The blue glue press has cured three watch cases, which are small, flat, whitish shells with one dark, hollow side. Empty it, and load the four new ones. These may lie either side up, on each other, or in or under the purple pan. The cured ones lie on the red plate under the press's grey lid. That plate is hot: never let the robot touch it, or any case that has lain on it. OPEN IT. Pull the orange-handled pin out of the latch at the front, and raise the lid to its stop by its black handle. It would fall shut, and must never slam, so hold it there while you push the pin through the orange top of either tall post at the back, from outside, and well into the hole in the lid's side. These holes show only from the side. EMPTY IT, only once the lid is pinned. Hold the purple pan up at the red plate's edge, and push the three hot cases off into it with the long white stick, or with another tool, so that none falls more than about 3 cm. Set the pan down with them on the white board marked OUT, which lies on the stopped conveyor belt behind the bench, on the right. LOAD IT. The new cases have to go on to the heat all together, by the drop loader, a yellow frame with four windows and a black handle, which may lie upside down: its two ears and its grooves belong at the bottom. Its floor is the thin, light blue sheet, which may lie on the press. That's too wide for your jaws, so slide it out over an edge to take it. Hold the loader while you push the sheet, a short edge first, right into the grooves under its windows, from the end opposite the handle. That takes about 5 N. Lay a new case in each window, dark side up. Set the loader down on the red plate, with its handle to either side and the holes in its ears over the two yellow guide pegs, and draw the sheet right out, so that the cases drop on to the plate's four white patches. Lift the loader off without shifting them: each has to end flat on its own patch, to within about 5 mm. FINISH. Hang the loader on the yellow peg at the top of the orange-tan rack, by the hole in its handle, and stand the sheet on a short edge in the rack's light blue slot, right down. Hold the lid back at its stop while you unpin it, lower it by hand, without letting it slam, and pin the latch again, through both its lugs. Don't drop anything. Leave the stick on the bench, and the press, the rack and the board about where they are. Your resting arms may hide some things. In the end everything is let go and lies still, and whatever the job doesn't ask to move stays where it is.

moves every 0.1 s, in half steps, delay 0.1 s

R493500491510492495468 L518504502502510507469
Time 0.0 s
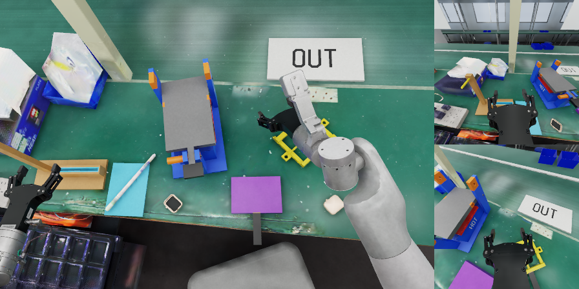C568 R510680344465557574590500543071e574671231 L383653302499530595600496502071e419672180

R483500483520486492469 L538506505503518516469
R472510467529476485478 L561518507502528524479
R464512457538470482494 L580520509504538531500
R462518450539468480500 L583526511505540534500
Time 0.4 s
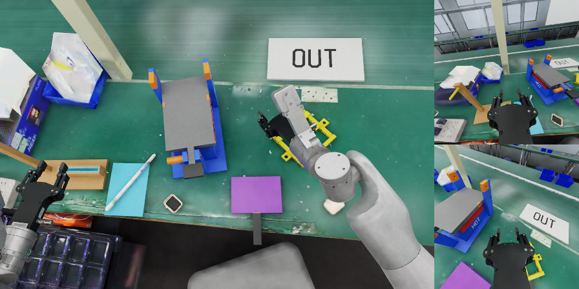C568 R505678341458542580583481553041e583666228 L395655304513527595598513483040e416670177

R463520449537468479500 L583528511506540532500
R464518451537468479500 L584528509504540531500
R464518453539466480500 L581528510503540533500
R465516456541468481500 L581528510505542534500
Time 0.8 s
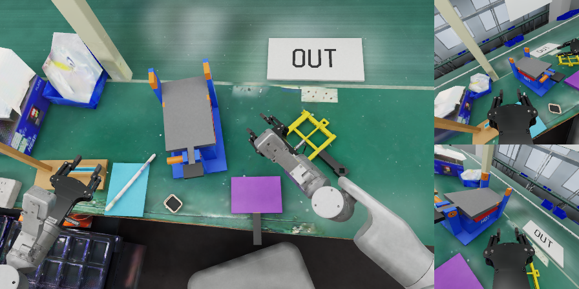C568 R497679332443524579565454561041e594658227 L412660306533529590583536458040e409666175

R467516456539470480500 L581528510505542534500
R465514456539470480500 L579532511505540534500
R464510459541468481500 L579532511506540532500
R463508461543468481500 L575538510506540532500
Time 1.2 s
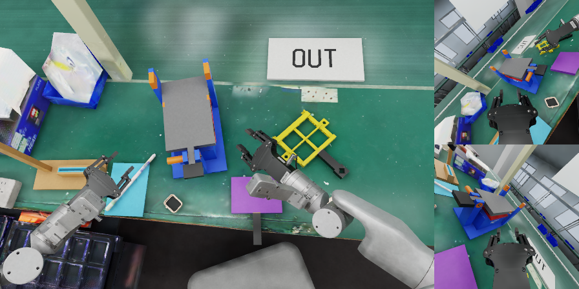C568 R488681321427508568541426553041e599654231 L430667308552537577552558437040e401663181

R464506464543470481500 L573540511507540534500
R464506464542470483500 L564550510507540534500
R464504464542468483500 L559556508506540532500
R464504464542468483500 L536550506504530525500
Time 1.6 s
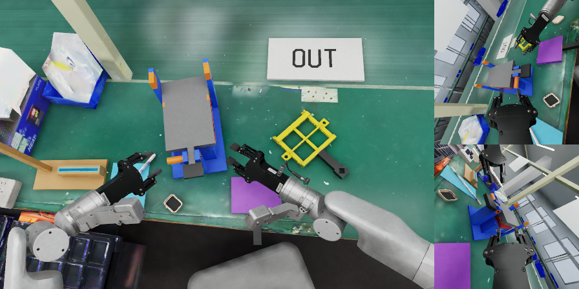C568 R481683314415501553522410537041e599653236 L442677309561546564521569430040e397662189

R464502464542470483500 L520538505504522518500
R464504464542470483500 L506520502501512509500
R462502463542470483500 L502506501
R471500475533476486500
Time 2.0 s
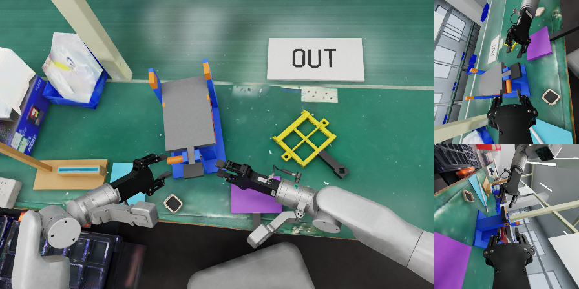C568 R474684305405499533504401510041e598654242 L444681309564550559509571430040e396662194

R478498484524482492500
R492498493512492496500
R498500499
hold
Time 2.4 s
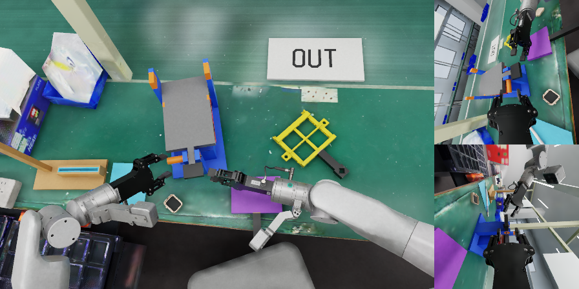C568 R471684303403500525500400500041e597654245 L444682309564550559509571430040e396662194

hold
hold
R475502506500500500487 L511508510500500500488
R447502513500498500487 L522516523500500500488
R432496518501498503491 L526520528503498499492
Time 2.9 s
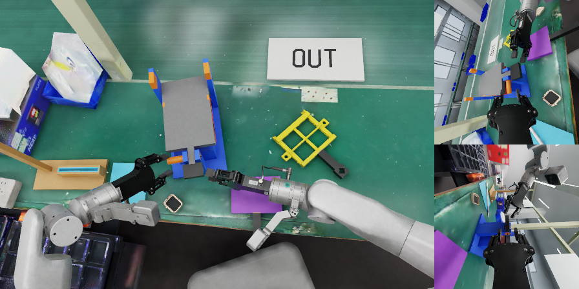C568 R467685304403501525499400501030e594656246 L446683311564550558509571430030e397663195

R432496518 L526520528
R458496510502498501490 L516512514500500500471
R483494505502498501490 L506502506500500500471
R497498501500500500493 L497500501500500500483
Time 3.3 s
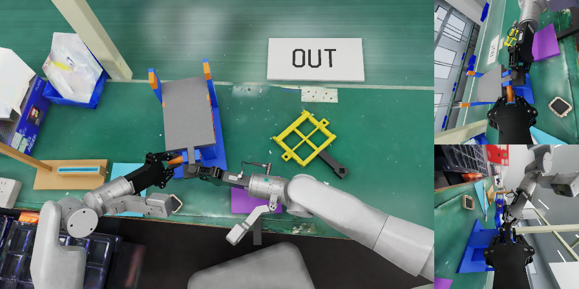C568 R458684306403500524500400500021e587661249 L450686315564550559509571430016e399664198

L498500499500500500485
L497500501500500500485
L497500501500500500485
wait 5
L488500498
L477500498
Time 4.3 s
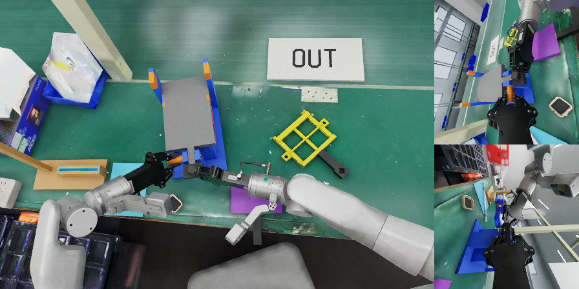C568 R458684306403500524500400500020e587662249 L449686315564549559509571430015e399664198

R500500500500500500489 L462500495
R500500500500500500489 L453500494
R500500500500500500493 L447502494
L450502493
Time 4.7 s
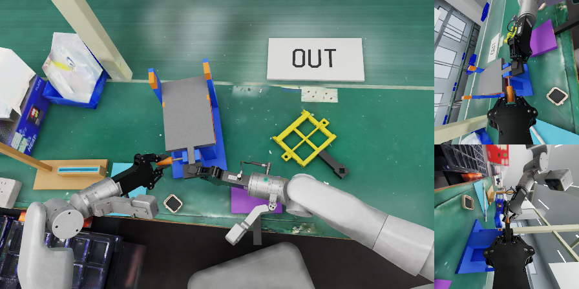C568 R458684306403500524500400500012e587662249 L440686314564549559509571431016e396662197

L460502494
L470502496
L486500497
L496500501
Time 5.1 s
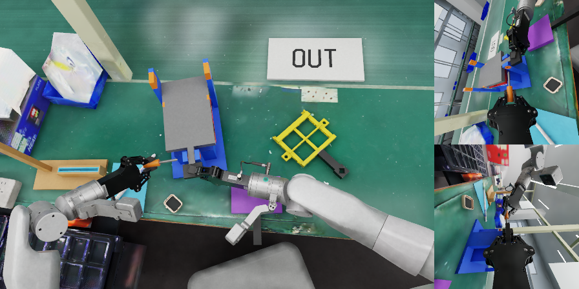C568 R458684306403500524500400500012e587662249 L434686313564550559509571430016e394660196

hold
hold
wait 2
R499478502492500499500 L492484523
R499458502482500498500 L481466546502498501490
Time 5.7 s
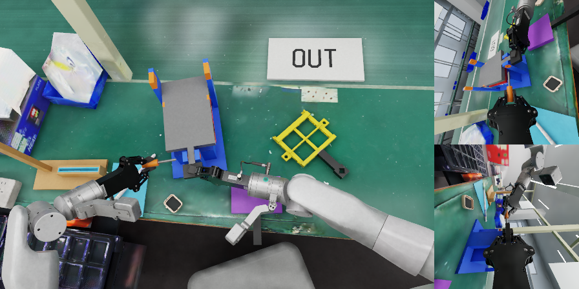C568 R458683306403501525500400503012e588661249 L433685314564550559509571430016e394660199

R499428508470498496506 L460454583511496500490
R499408515462498495500 L445458606515494499490
R499402525462500493500 L429458628518492498490
R497404531462500493500 L435464623515498499490
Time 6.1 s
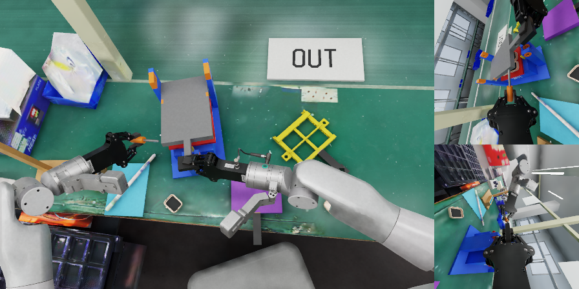C568 R457667309403511522497405531013e590658253 L423678333562544565511577437016e395657215

R496406541462500493500 L443470624512502502490
R495406549464500494500 L450466629512504502490
R494410557464500494500 L481466601510504501490
R492412565462500493500 L509466571508502503490
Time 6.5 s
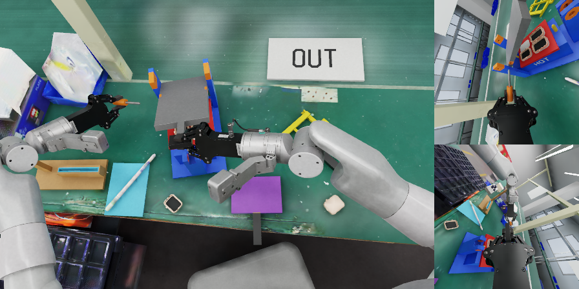C568 R457650316404522516492420559014e585655264 L414673356563540566508582443015e398647237

R491416573462502495500 L513482534
R489422579462502495500 L507492511
R489430585462502495500
R487436591460502494500
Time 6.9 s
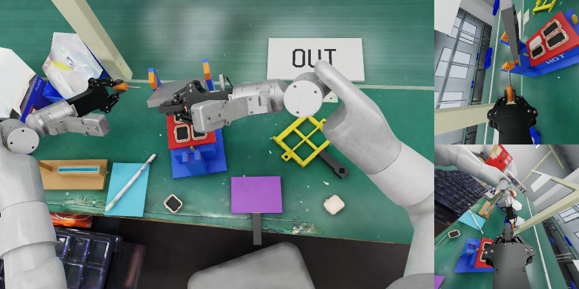C568 R455635330405530508488442580014e574650279 L415670361563540567507583444015e400642244

R486446593460502494500
R485454595460502492500
R488468576469502493500
R491480556476502496500
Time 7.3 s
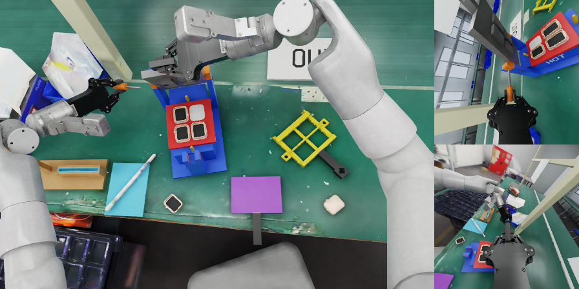C568 R453626347406535500487466593013e563641292 L415671361563540567507583444015e400642244

R494490528488500498500e490464522
R497496509e505478510
hold
hold
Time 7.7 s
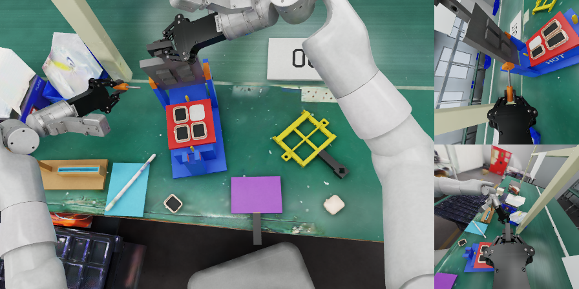C568 R452625350407536498487472595013e560636295 L415671360563540567507583444015e400643243

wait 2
L500500500499492504490
L499500502499486510490
L501502498499480515490
L501500498498474518490
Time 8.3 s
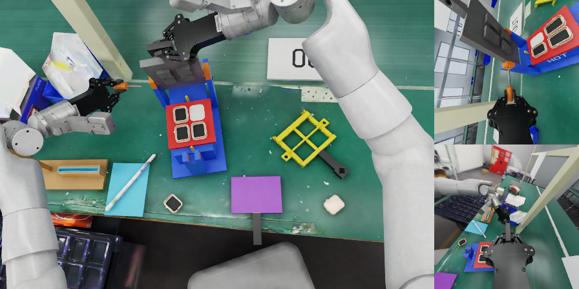C568 R452625350407536498487471595013e560636295 L415671361553545572507582444015e399647239

L503502497498474518490
L505500498498474518490
L503500497497472520490
L507498498499474521490
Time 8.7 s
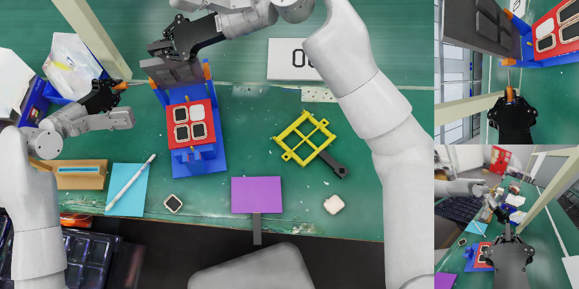C568 R452625350407536498487471595013e560636295 L414671361530552580507582443015e399653232

L507500498499480515490
L510500497499486508490
L507500498499494504490
L506500500
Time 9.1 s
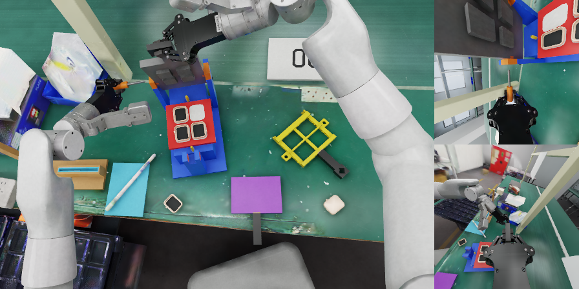C568 R452625350407536498487471595013e560636295 L414671361516555582507582444016e400655231

hold
hold
hold
R499500502 L508500501
R498500506498500499500 L513500500
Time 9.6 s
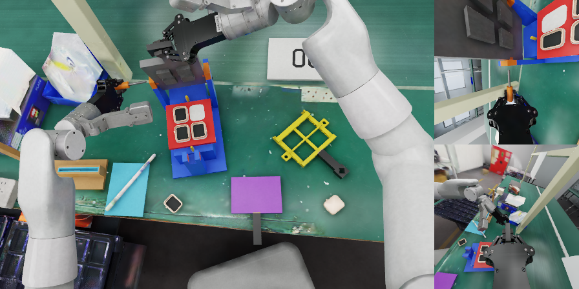C568 R452625350407536498487471595013e560635296 L415671361516555582507582444016e401655231

R497498508496500499500 L513500500
R497498508496500499500e506480508 L508500501
R499500504e511480506 L508500501
R502500505 L511500500
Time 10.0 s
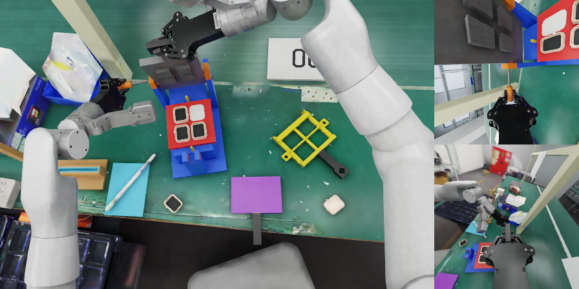C568 R451625351407536497486474595013e560633297 L417671361517555582507582444016e401655231

L513500500
L513502500
L513502500
Re514486503 L513500500
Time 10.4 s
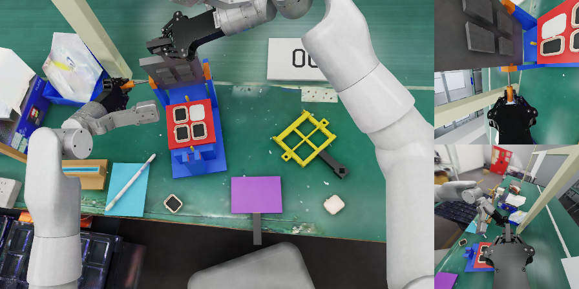C568 R451625351407536497486473595013e561632297 L418671361516555582507582444016e402656231

Re516484503 L515500501
L518500502
L523498502
L515498501
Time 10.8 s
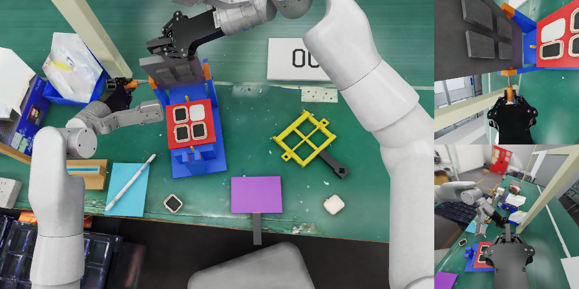C568 R451625351407536497486473595013e562630297 L421671362516555582507582443016e403656232

L518498502
L523498502
Re514484503 L525498502
Re514484503 L525498502
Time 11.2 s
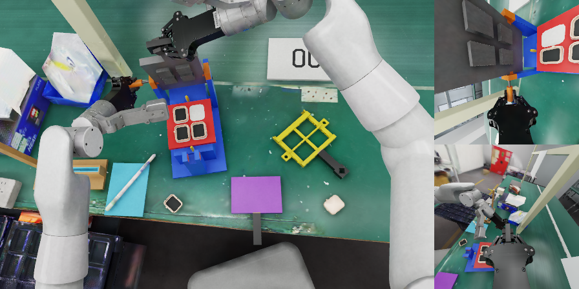C568 R451625351407536497487474596013e562630297 L424671362516555582507582443015e404656233

L520500503
L516498502
L508498501
L504498501
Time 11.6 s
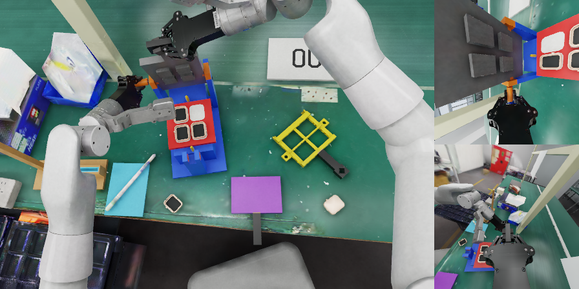C568 R451625351407536497486473595013e563629298 L427671362516555582507582443016e405657233

hold
hold
hold
hold
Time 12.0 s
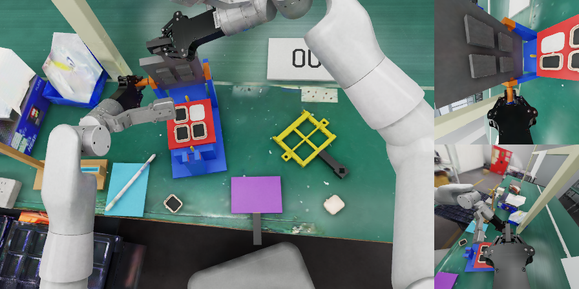C568 R451625351407536497486473595013e564628298 L427671362516555582507582443016e405657233

R502500501500500500519 L502500501502500501519
R502500501500500500519 L502500501502500501519
R498500499499500502515 L501500498500500500516
R497498497
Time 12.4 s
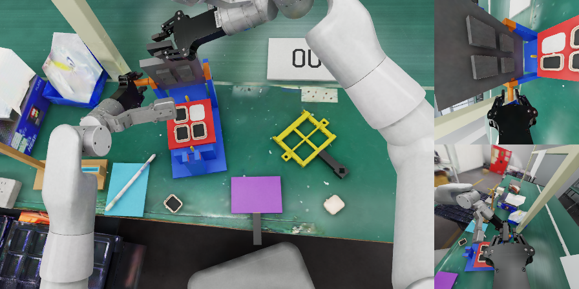C568 R452625352407536497487473595030e564628297 L428671363517554582507583444033e405657233

hold
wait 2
R519492500 L495488483
R538484501 L491476465
R568484494495504502500 L480482438498498489500
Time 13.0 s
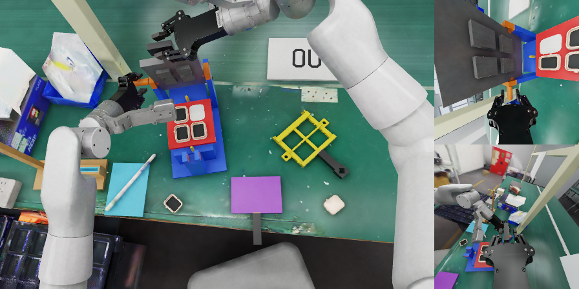C568 R455623351407536497487474596031e568629296 L427668359517555582507582444033e404658229

R584486483490506505500 L473494416493494478500
R576524455476516513509 L461528407487490466500
R556558427463524521509 L460550409483488453500
R547598409456524522506 L454566409480486448500
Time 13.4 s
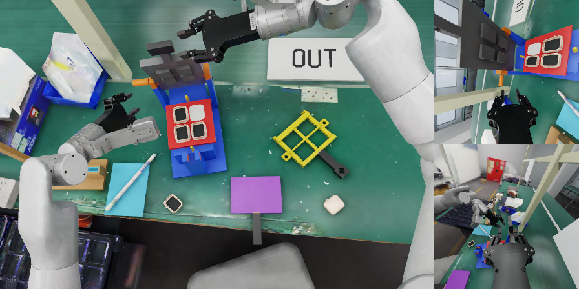C568 R468622343403524502499488599038e582635285 L422672342527556579530573438033e401662216

R547606409456524522500e596554373 L456564410482486449500
R546610408454524522500e588534368 L455566407480486450500
R545610410454522522500 L456566408480488450500
R543610409453522524500 L454566409480486450500
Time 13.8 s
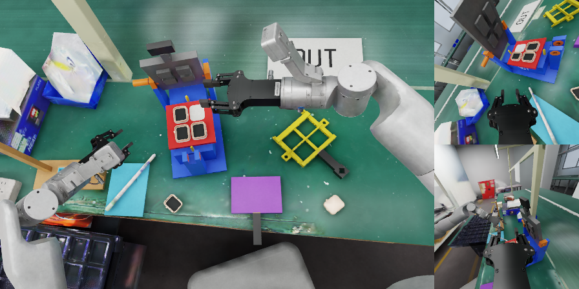C568 R476639326401506515515519597039e598644261 L415683324541553574558547434033e403666200

R543610409451524523500 L454568409480486450500e499498425
R542608407451524523500 L455566407480486448500e493490430
R540606406451524523500 L451570406480486450500
R539602410453524526500 L462556427484490462500
